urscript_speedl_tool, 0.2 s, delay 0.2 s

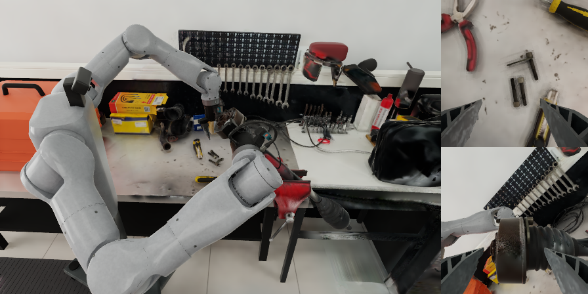R 51 424 674, -8 9 99, 68 73 -1, 65. L -25 695 1041, 12 98 -16, -86 2 -51, 63. Camera 808, 0 59 81, 100 0 0

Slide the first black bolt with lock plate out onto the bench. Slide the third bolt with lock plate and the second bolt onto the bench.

speedl(in_tool([0.000, 0.000, 0.000, 0.00, 0.00, 0.00]), a=5) # right
rq_move(52) # right
speedl(in_tool([0.314, 0.001, 0.022, 0.26, 1.21, 0.69]), a=5) # left
rq_move(58) # left
